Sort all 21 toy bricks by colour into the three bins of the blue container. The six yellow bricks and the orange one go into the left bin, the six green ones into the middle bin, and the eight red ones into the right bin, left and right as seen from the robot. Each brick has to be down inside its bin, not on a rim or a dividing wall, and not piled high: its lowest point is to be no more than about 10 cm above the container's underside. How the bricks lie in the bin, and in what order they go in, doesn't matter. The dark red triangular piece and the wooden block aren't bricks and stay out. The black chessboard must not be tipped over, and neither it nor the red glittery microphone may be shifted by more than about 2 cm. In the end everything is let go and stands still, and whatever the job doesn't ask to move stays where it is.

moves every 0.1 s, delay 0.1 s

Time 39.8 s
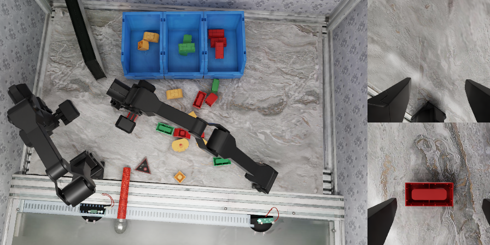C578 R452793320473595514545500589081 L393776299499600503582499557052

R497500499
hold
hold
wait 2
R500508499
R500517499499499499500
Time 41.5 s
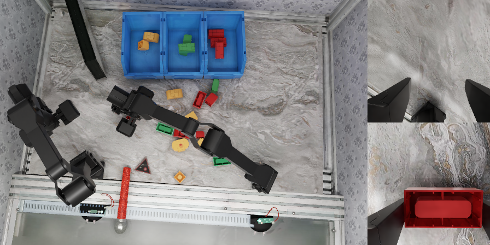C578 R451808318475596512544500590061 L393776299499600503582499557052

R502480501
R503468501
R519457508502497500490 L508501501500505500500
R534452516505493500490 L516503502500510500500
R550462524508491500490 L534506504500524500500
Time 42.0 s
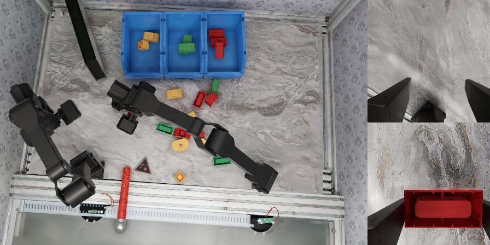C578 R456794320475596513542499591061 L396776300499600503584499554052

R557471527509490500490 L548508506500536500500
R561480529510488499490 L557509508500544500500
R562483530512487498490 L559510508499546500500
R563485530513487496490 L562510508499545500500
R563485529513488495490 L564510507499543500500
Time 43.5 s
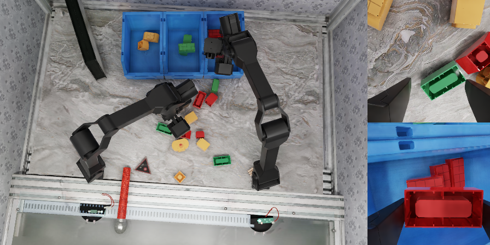C578 R534780377485588544512457589061 L490792311501600499555499417052

R499514526 L545507506500505500500
R499509516 L529505503500503500500
R500503507 L513502502
R500500503 L505501500
hold
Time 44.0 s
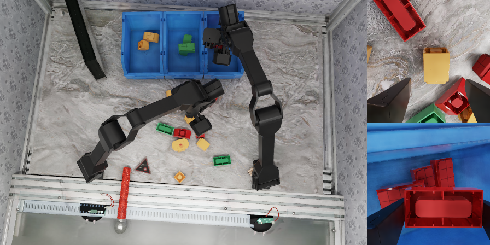C578 R534786387486589544514457589061 L506795314500600499549499413052

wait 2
R500504503 L500508501500499500500
R500508507500501500490 L501515500500497500500
R499513513 L502525500500496501500
R500517517501501500490 L502531500500497501500
R501514515 L500526500
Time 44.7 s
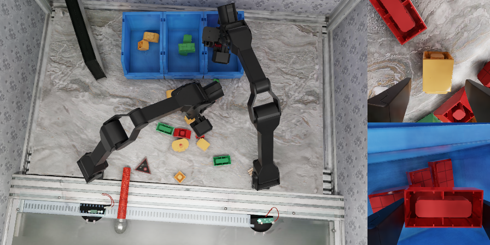C578 R533789390487589544514457589061 L507802314500600499552499415052

R501510511500501500490 L500517501
R500506507500501500516 L500509501500500500460
R500505504500501500517 L500506500500500500460
R500504501500501500516 L500503500500500500464
R500502500 L500502500500500500472
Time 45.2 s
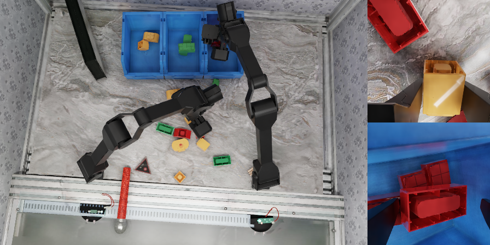C578 R533794394487588545515457589078 L507808314500600499553499415029

R500496496 L500494500500500500472
R501490492 L499488500500500500472
R500480479500499500500 L494468504500503498490
R500473469500498500500 L490451507501507496490
R501477456500497500500 L476448518503515491490
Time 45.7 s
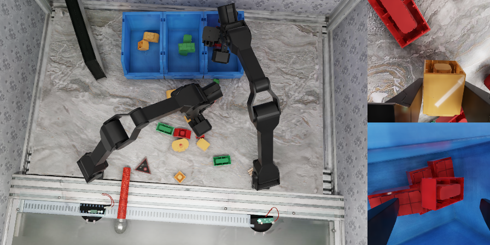C578 R534789388487588545515457589076 L505800315501600499551499414029

R502485447500497500500 L465454526506522487490
R500497447495508505500 L457463532510526485490
R498501453491520510500 L455468534513528485490
R498504463486535515500 L453474538517525488490
R498506471483544516500 L452477543520522490490
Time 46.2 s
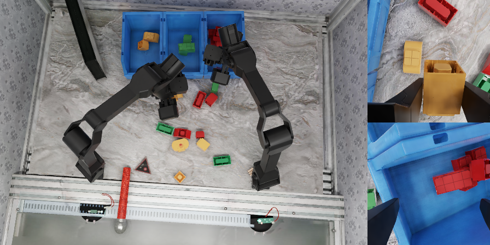C578 R533783365486591540533466588076 L486779329525596509514505401029

R497507477483549516484 L457490551516511493490
R497509478484549514484 L461500558512502496490
R497511479484549511477 L475518560506494499490
R497510480485550509489 L486530561502491500490
R495513480486548507489 L497536553500493500490
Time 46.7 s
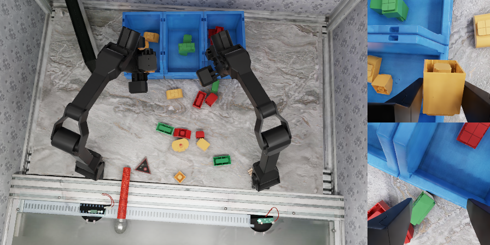C578 R532787353491597523593500535043 L468779356535590525506525403029

R495515479488546505505 L501535546500495500490
R496513484492532503500 L503526531501497500490
R497510489495519501500 L502516520
R498505495497507500500 L501506509
R499502498 L500502503
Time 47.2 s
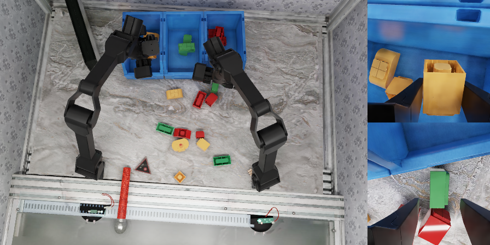C578 R530793345496599512598507480039 L468793372533590528512525404029

hold
hold
hold
R500507499499499503500 L500504502
R499513498497498505500 L500508504
R500523499495498505500 L500513508500499500490
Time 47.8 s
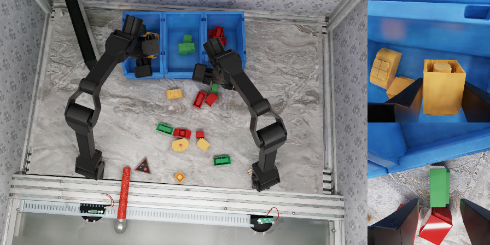C578 R529795344494599510597508478039 L468794374533590528513525404029

R500529499494498504500 L500517510
R500525500496499502500 L500515509
R499517500 L501510507500499500490
R499509501501500500462 L500506505500499500516
R500507500500500500462 L501505504500499500516
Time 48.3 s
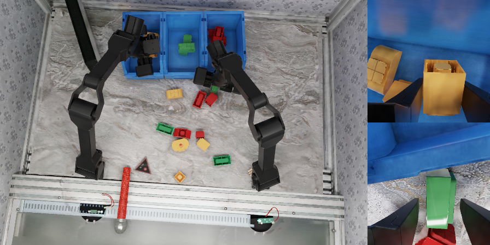C578 R529805344489599503597512480031 L468801377532590528514525404029

R500503500500500500477 L500502502500500500516
R501502499500500500481
R501502499500500499481 L501494497
R500501499499500499481 L500488493
L499476481500501500500
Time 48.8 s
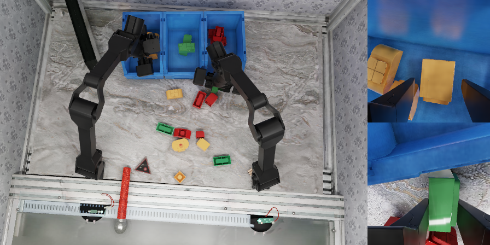C578 R529806344489599504597512480020 L468801377532590528515525404045

R501502500 L498467472500503500500
L500472456500505500500
L502480446500507500500
L509491435497508501505
L513495432495508502505
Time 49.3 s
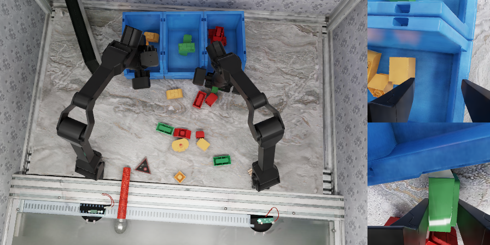C578 R529806344489599504597512480020 L468789361534590526509525404045

L517501429494509504500
L518504430493509506500
R500496499 L519506430493510508500
R501491499 L519506431493510508500
R499475499502494501490 L520506431493512509500
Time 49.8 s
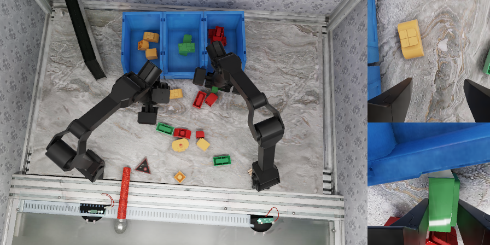C578 R529806344489599504597512480020 L477788326530595512491515402049

R496460500504489502490 L520506431494513510500
R488460499509471503490 L519505432497515511500
R481467498513457504490 L519506433498515511500
R477475497517449504490 L519506434499516510500
R476480497518450503490 L519506434500517509500
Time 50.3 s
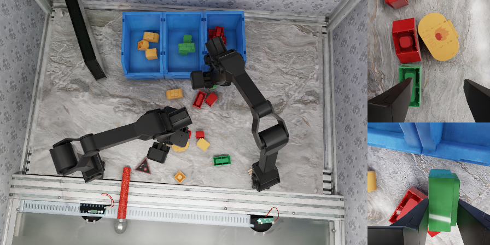C578 R525792343483598509597515517020 L487791291513599499466503406049

R475485496519451502490 L519505436501518507500
R474487496519451501490 L518505439502517506500
R473489497521452501490 L513503456502512504500
R472490498522452501490 L508502471501508503500
R469492505524453500490 L504501488500504501500
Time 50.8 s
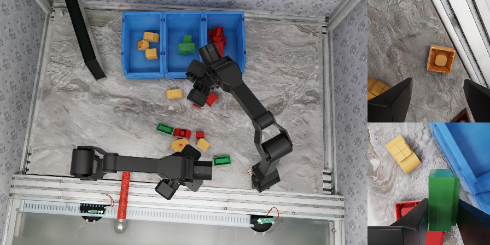C578 R512784342465592519541497591020 L496794259500600498441499420049

R467494512525454499490 L502500496
R467502532518471499490
R470510550509489500490
R481514554503501501490
R490514550501504500490
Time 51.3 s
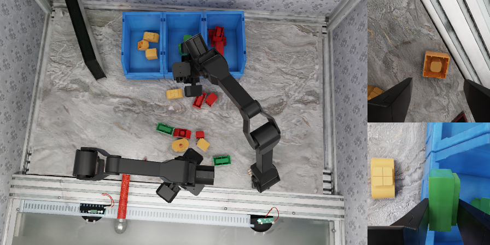C578 R497786353454586523491470595020 L496794258499600498439498421049

R496509534500503500490
R498506520
R499501509
R499499503
R500498500
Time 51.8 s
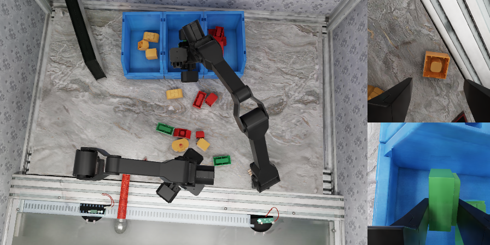C578 R495791369455586525495470595020 L496794258499600498439498421049

R499498500
hold
R499497501
hold
hold
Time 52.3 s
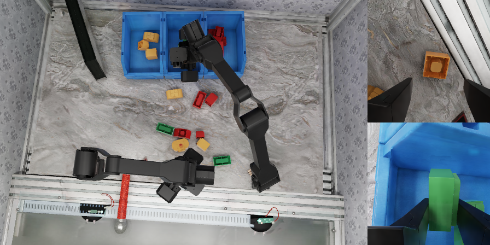C578 R495791369455586525495470595020 L496794258499600498439498421049

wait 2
R500503501500501500490 L499508500501503500500
R501507504 L500517500501507500500
R500514506 L499528499500509500500
R500518509500502500490 L500533500500508500500
R500516507 L500527500500504500500
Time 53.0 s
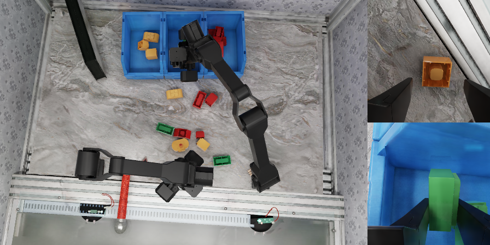C578 R495794370455586525495469595020 L496802257499600499432499427049

R500511505 L500518500
R501507503500500500518 L500510500500500500460
R501506503500501500518 L500507500500500500460
R500504501500500500517 L500503500500500500466
L499502500500500500471
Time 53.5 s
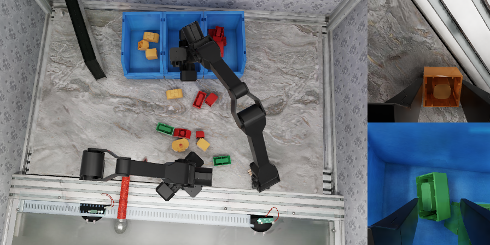C578 R495799372455586526497469595039 L496809258500600499430499429029

R500499499 L499497500500500500472
R500497499 L498492500500500501472
R500493496 L498477502
R501489494 L498463505500499499490
R500482491500499500500 L492459526500494496490
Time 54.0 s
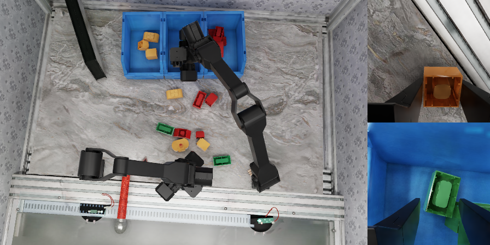C578 R495797372455586526497469595037 L496803258499600499430499428029

R500480489 L485461545500489494490
R505475484 L480474559501485493490
R509472479500499500500 L478485563502484492490
R517480471499500499500 L477494567504484492490
R524487467498502499500 L478496568505484491490
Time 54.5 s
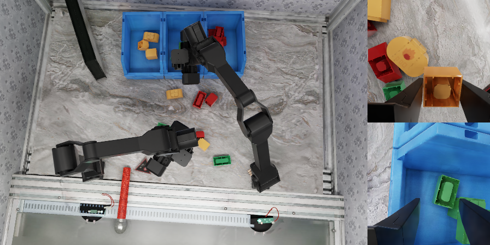C578 R497785364455586525495469595037 L487789283510599502448507415029

R529498465491512496517 L477496568507485491490
R530505465485520493517 L477495569508486491490
R529509469482526490515 L477495569510487493490
R528512471482528489506 L477496568511488494490
R527513474483528488505 L477496569511489496490
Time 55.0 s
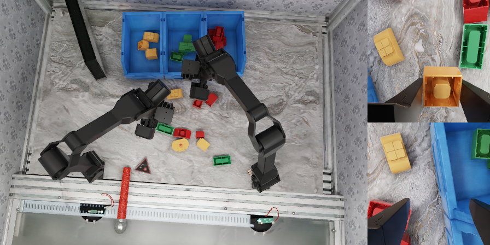C578 R511785347471594517521488597059 L476787318522596519473525407029

R525514474485527488500 L477497570510490497490
R522513477488523489500 L478497570510491498490
R520512479490519490500 L480498570509492499490
R518510483493514492500 L483500568507492500490
R515509486496511494500 L484501566505492500490
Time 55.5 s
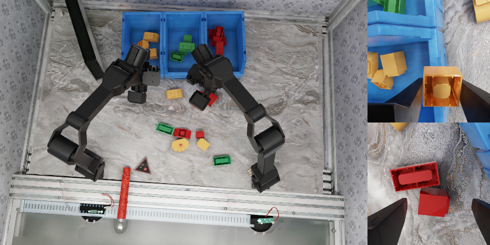C578 R522791335494600503557501582061 L465786353521590538489541410029

R510506491498506497500 L488503560503493500490
R506503494499503499500 L490503557501493500490
R503502497 L493504550500494500490
L495505543500495500490
L497504530
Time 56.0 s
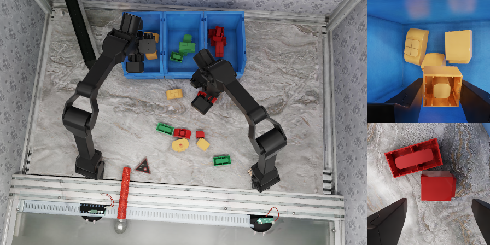C578 R526793332499600501563500578061 L460789381516589543500544410029

L498503518
L500502508
L500501503
hold
hold
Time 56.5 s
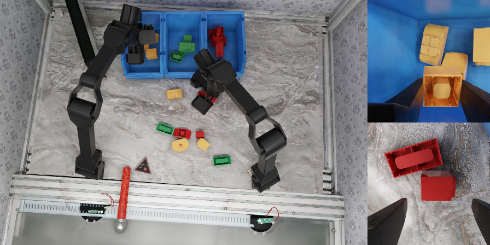C578 R526793332499600501563500578061 L459790388515589544501544410029

hold
R500507501 L500503503
R500515501 L500507507500499500490
R500525500 L500513513
R501531501499501499500 L500518518500498499490
R501525501 L499515516
R500517500 L500511512
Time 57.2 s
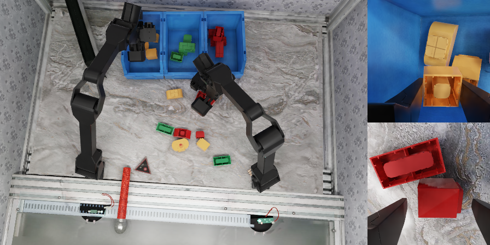C578 R526803332499600500564501577061 L459796393515589544503544410029

R500509500500500500460 L500506507500499500516
R500507499500499500460 L500504505500500500516
R500503500500499500460 L500502502500500500515
R501502500500500500462
R501499500500500500462 L500498496
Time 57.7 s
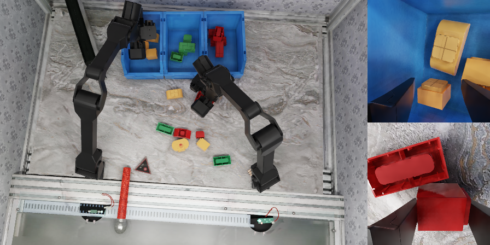C578 R526806332499600500564501577040 L459798396515589544503544410044

R501498499499500500462 L500493492
R500491500 L500482481500501500500
R500485500 L500473473
R501475502502497500490 L502478461500503500500
R502467504503495501490 L505488451500505500500
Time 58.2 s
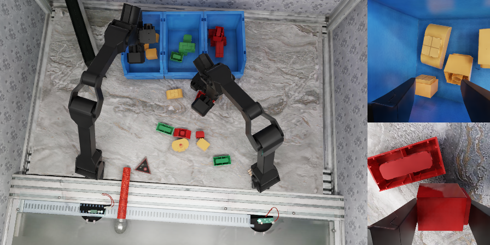C578 R526802332499600500563501577039 L459791388516589543502544410043

R507465517509486503490 L508495446500507500500
R512467528514479504490 L510495445500507500500
R515476537518474502490 L515497441498511502518
R516483540520473501490 L518499437496514504518
R518490543520475498490 L522502434492520507524
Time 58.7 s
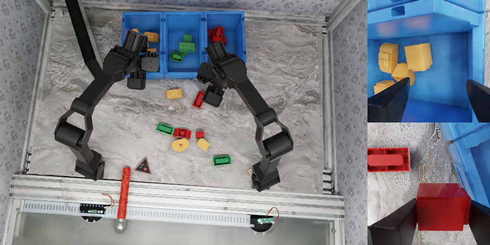C578 R531788344491598519537486592039 L465787360520590539488542410059

R519493544519477495490 L525504432489525510515
R517498540513487496490 L527506433487529513510
R514503536507495497490 L528507434487531515500
R510505528503501499490 L529508436488532515500
R508507521501502500490 L529508437490532514500
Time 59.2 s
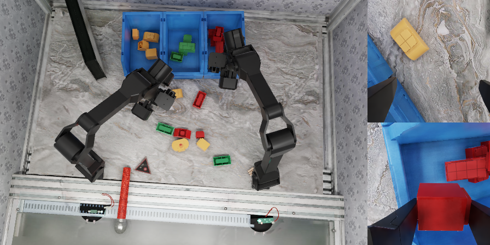C578 R538786363488592538512464592039 L476789329515598515446521418080

R504506512 L530508437492531511500
R503504508 L530507437495530509500
R500502504 L527507442498526505500
L525506448499521502500
L517504465500514500500
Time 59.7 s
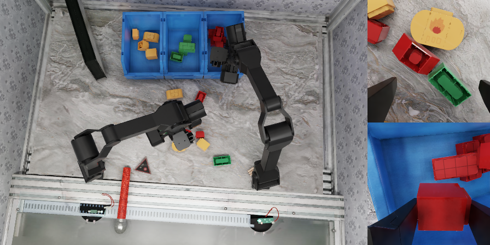C578 R540789369489592539514463592039 L492793295500600499409499459080

L511503478500509500500
L505501492500504500500
L502501497
hold
hold
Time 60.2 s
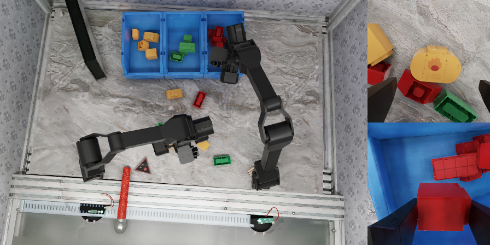C578 R540789369489591539514463592039 L496794287499600499405499470080

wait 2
R500503502 L500507499500503500500
R500507504 L501515497500507500500
R500514506500501500490 L501525498500508499500
R500519508 L501531499500507499500
R501516507 L500525500500503500500
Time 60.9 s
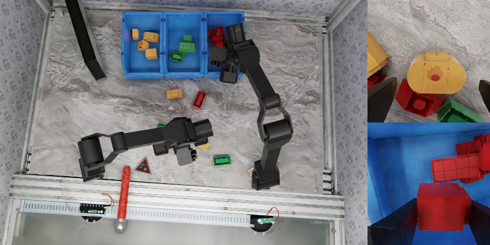C578 R540792371489591539514463592039 L496801287500600499402500478080

R501512505 L500516500
R500507503500501499518 L500509500500500500460
R500506502500501500518 L500506500500500500460
R500503501500500500517 L500503500500500500460
L500502500500500500460
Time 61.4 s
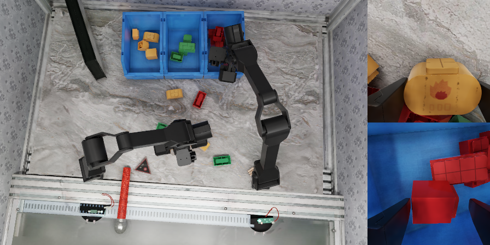C578 R540797373489591539515462592057 L496808287500600499402500480059

L499497500500500500460
L499492500500500500460
L499478502500499500490
L498464504500497499490
L489458523501487496490
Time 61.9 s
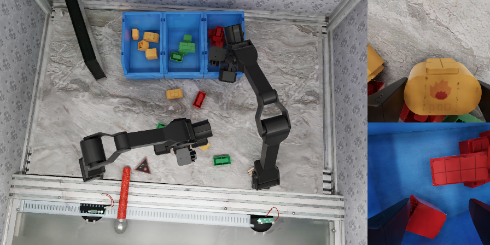C578 R540797373489591539515462592055 L496802287501600499402500480059

L480459540501477493490
R501495497 L475469554501468490490
R501488494 L473479558502466489490
R496476483500498500500 L472486561502464488490
R493469473500497500500 L471488561503464487490
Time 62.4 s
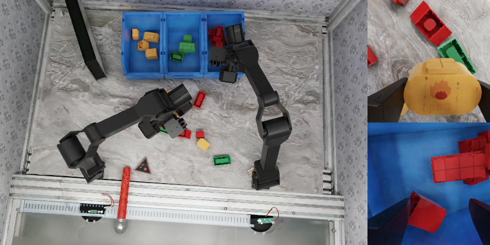C578 R540794371489591539514463592055 L485787310514599505422514439059

R480480459498488497493 L471489563504465487490
R470495449497480495493 L471489563504466487490
R467506450492467489500 L471490565504468488490
R471508456490458484500 L470493566505470489490
R473508462489452483500 L473501565504476492490
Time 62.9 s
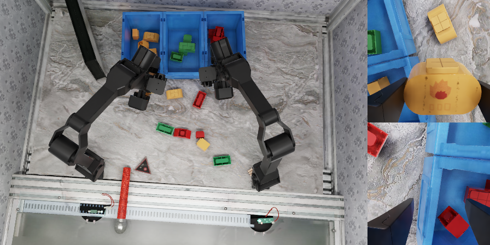C578 R530787353486594532487467593048 L472782339526594522469529409059

R473509464488452484500 L476508564503481495490
R474509465488454486500 L483516552501488497490
R475509465489456488500 L490521540500492499490
R480508473492469493500 L496517524500496500490
R486506481496481496500 L498511513
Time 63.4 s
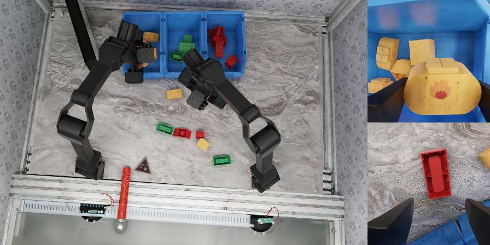C578 R516792333498600502413498550048 L462789368524591533500534406059

R494503492498492498500 L500504505
R498501497 L500501502
hold
hold
hold
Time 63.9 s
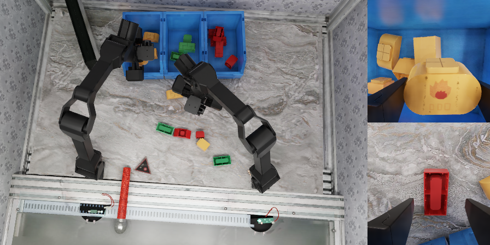C578 R513793330501600499408501540048 L461791370524591533501534406059

R501509500500501500500 L500504503
R501517500 L500507505
R501527500500501501500 L500513508500499500490
R500533501 L501517510
R500527500 L501515509
R500518500 L500511506500499500490
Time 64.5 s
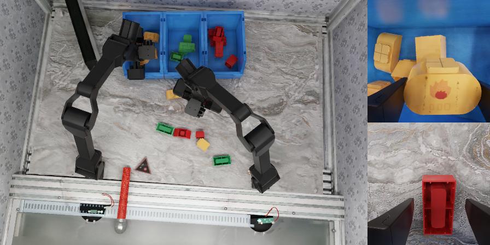C578 R513804330500600499409500541048 L461796373524591534501534406059

R500510500500501500460 L499506504500499499519
R500508499500501499460 L499505503500499500519
R499503499500500500467 L500504501499499500518
R501502498500500500472
R501498498499500500472 L500494498
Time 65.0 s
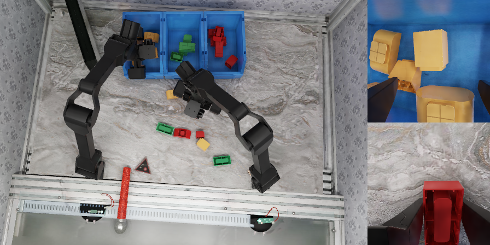C578 R513807330500600500409500542030 L461799375523591534503534406077

R501493499499500500472 L500489494500501500500
R501477500500502501490 L500477484500502500500
R502463501501505502490 L501469475500503500500
R509454510502521511490 L513475459500507500500
R515453517503535519490 L524485448500511500500
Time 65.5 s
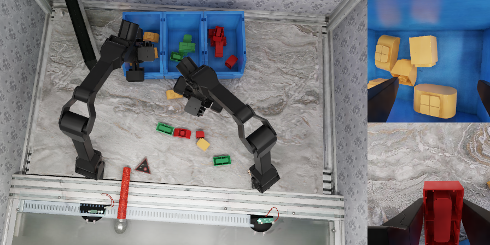C578 R514797330497600500412497548030 L462790367525591533500534406076

R521462525503543524490 L534495441497513502483
R523470527502543525490 L537499441494514503483
R525478534500543527490 L540503441492514505483
R526481538498542528490 L541506441492513507494
R524495549498534522490 L542507442492512508495
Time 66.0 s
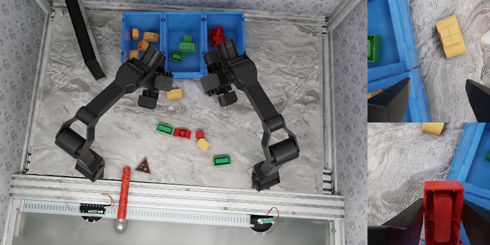C578 R525781345463591519474470592029 L481788338527595519476525406048

R520504557499526516490 L542507443492513509505
R510516552499514508490 L541507445493513510500
R502520544500506503490 L541505445494512510500
R498518528 L541506445496512511500
R498512516 L541506445497513510500
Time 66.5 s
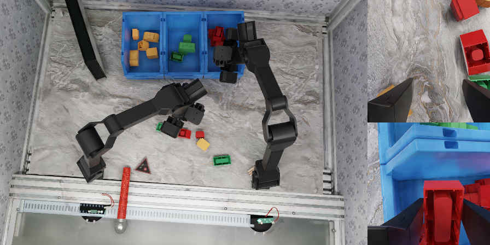C578 R532786368454583532511470595029 L502791310513599502453508412047

R499504506 L538506449498512508500
R500501502 L535505453499511507500
L525503467500508504500
L516502479500505502500
L507501492
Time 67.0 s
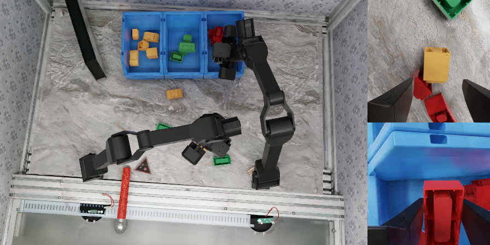C578 R531788371455583532511470595029 L518794287501600499437500423047

L502500498
hold
hold
hold
hold
